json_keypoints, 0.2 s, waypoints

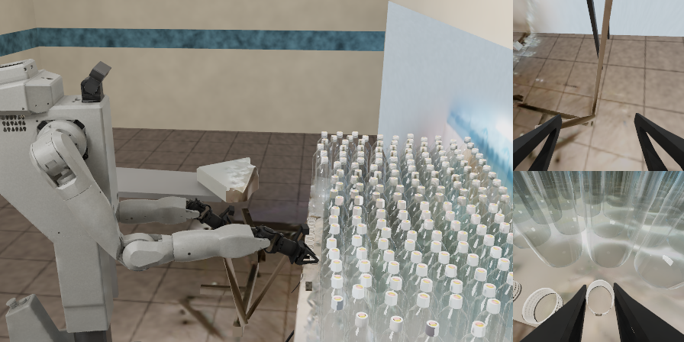R 852 -185 19, 89 0 -45, 0 -100 0, 33. L 590 273 -98, 76 7 -64, -2 -99 -13, 89. Base. Camera 445 -1892 992, 11 93 -34, 99 -11 0
{"right": {"points": [744.9, -185.1, 72.6, 852.0, -158.9, 18.5, 852.0, -211.5, 18.6]}, "left": {"points": [498.5, 264.4, -20.5, 588.8, 218.7, -105.0, 591.1, 326.8, -90.6]}, "base": [0.0, 0.0, 0.000]}

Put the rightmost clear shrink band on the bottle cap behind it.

{"right": {"points": [745.3, -186.1, 83.3, 851.8, -158.1, 28.5, 852.3, -212.3, 28.6]}, "left": {"points": [498.5, 264.4, -20.5, 588.8, 218.9, -105.0, 591.1, 326.7, -90.6]}, "base": [-0.5, -0.2, 0.000]}
